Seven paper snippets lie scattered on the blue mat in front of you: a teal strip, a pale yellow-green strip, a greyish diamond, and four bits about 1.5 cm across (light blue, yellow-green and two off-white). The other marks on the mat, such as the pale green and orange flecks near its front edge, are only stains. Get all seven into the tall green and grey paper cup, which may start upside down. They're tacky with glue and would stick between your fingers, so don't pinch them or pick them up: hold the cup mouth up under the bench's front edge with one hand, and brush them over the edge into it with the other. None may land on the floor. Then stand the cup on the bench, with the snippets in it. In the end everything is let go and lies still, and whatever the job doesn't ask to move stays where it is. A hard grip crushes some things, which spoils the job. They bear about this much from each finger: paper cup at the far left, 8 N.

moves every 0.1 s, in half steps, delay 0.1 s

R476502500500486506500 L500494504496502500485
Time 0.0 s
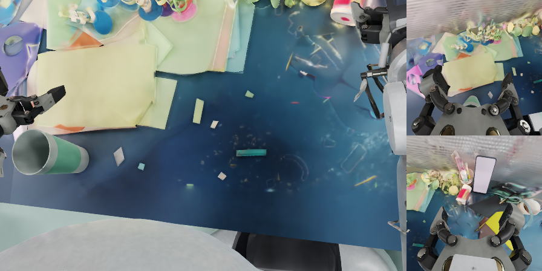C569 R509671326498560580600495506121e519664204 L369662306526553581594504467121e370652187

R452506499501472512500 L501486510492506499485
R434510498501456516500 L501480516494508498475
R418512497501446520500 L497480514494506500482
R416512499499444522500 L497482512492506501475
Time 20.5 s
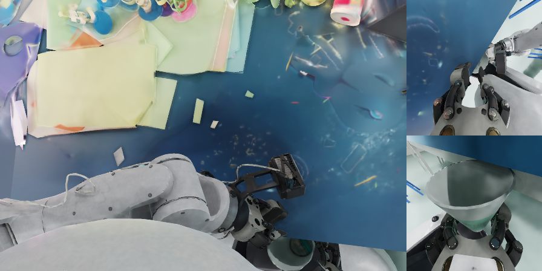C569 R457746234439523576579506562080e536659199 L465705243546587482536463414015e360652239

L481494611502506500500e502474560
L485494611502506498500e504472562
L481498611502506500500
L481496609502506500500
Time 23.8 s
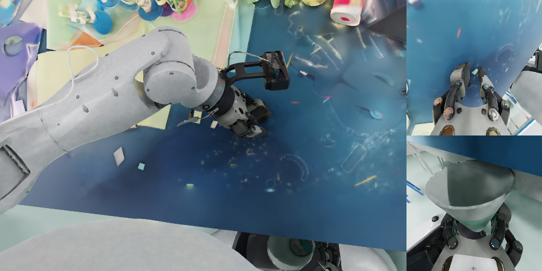C569 R457746234439523576579506562080e536659199 L457710285542588476523465409015e366640263

L519498427
L517498425
L517498427
L519498427
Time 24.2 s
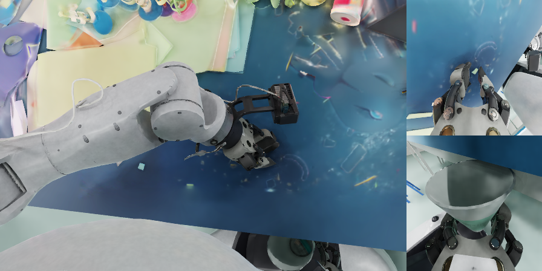C569 R457746234439523576579506562080e536659199 L460710271542588476523465409015e364642259

L519498427
L517498425
L517498425
L517498425
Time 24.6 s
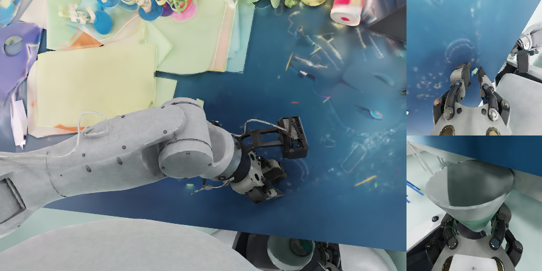C569 R457746234439523576579506562080e536659199 L463710257542588476523465409015e363645255

L519498423
L519498423
L519498425
L514498439
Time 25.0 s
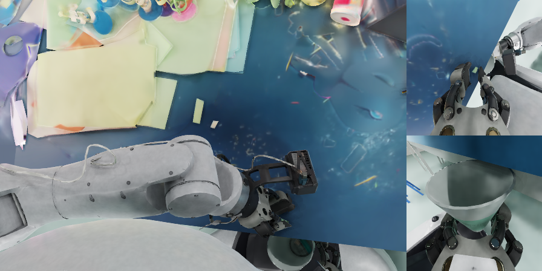C569 R457746234439523576579506562080e536659199 L467710243542588477523465409015e364648251

L511498453
L508496473
L505496484
L504490494
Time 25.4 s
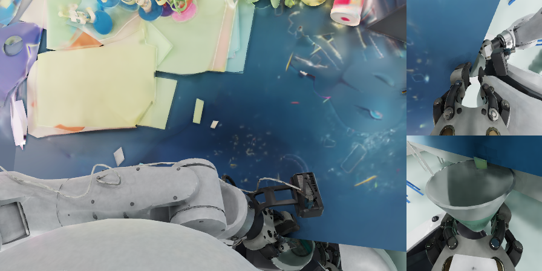C569 R457746234439523576579506562080e536659199 L468710236542587476522464409015e365649248

L504484498
L486472529500488498500
L468460560500472498500
L451472587502462500500
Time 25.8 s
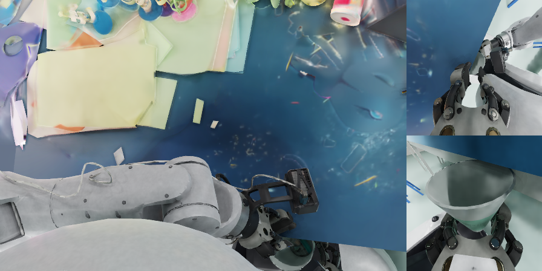C569 R457746234439523576579506562080e536659199 L466706239544587478528464411015e362648248

L446486594502460498500
L442496596500458500500
L442498596500458500500
L442496596500460498500
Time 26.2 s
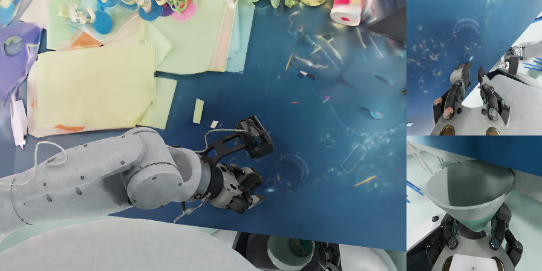C569 R457746234439523576579506562080e536659199 L455704259548587492553464423015e350643245

L440498596500458500500e468490470
L440500598500458500500e476494469
L442500594500458498500
L440500596500458500500
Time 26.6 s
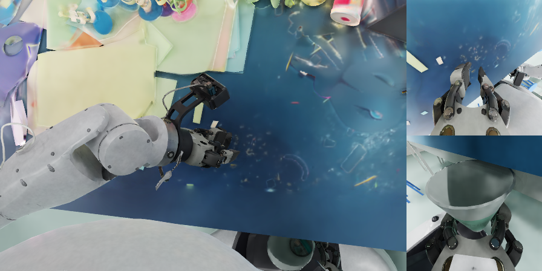C569 R457746234439523576579506562080e536659199 L443704279549587507573464442015e344641240

L442498594500460500500
L464516562500474500500
L482536529500488500500
L498532504
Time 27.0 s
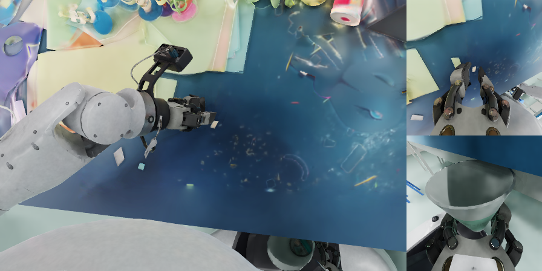C569 R457746234439523576579506562080e536659199 L432706295545587518585465460015e342640238

L504518500e509512489
L508506499e507510492
L506502498
L504498500
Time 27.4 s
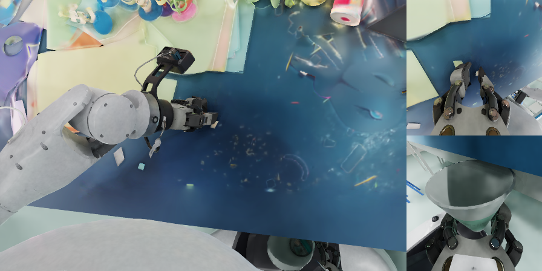C569 R457746234439523576579506562080e536659199 L432710296545588518585464462015e344642237

L504498500
L504498500
L504498500
L504498500
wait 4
L519500491
L535500484500504500500
L547498475500514500500
L547498475500518500500
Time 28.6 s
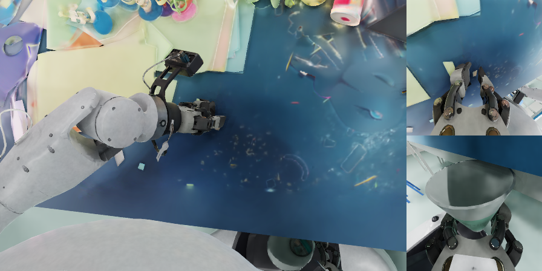C569 R457746234439523576579506562080e536659199 L437710293546587517584464459015e346644238

L548498473502522500500
L546500471502522500500
L544500469500524500500
L542500469500526500500
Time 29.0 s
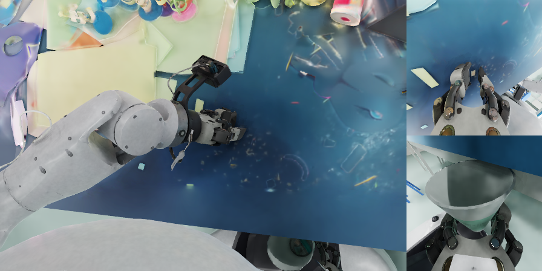C569 R457746234439523576579506562080e536659199 L447709287548587510576464446015e350645241

L542500465500528502500
L540500461500530502500
L539500457500532500500e531512512
L537502454500534500500e531512510
